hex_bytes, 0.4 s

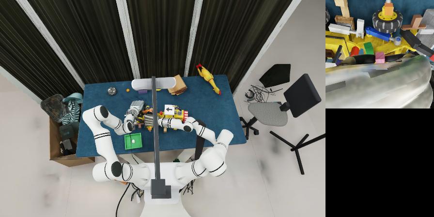R -83 1202 540, -5 86 50, -100 0 -9, 15, tips -5 93 116, -20 109 146, -18 82 83, -33 77 73, -53 77 67. L -128 1208 588, 48 88 -3, -6 6 100, 13, tips -6 97 131, 14 109 156, 19 77 104, 39 77 99, 54 76 80. Camera 1356, 0 89 45, 100 0 0

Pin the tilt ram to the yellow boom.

7EC809810800800800FFF8008008008008008008008008008008008008008008008068017FE7FA7F97FDFFF800800800800800800800800800800800800800800800
